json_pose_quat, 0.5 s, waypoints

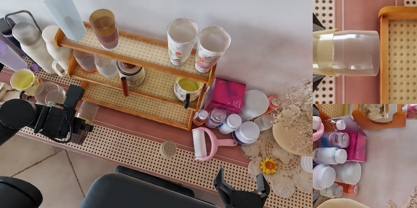R 255 -221 178, 95 16 -28, 17 -99 1, 107. L 235 348 30, 15 2 -99, 3 -100 -2, 65. Camera 166 14 814, 30 10 -95, 32 -95 0
{"right": {"position": [0.255, -0.221, 0.178], "rotation": [0.049, -0.796, -0.069, -0.599], "gripper": 0.107}, "left": {"position": [0.235, 0.348, 0.030], "rotation": [0.009, -0.997, -0.014, -0.074], "gripper": 0.065}}

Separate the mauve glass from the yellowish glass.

{"left": {"position": [0.234, 0.343, 0.057], "rotation": [0.005, -0.963, -0.011, -0.269], "gripper": 0.050}}
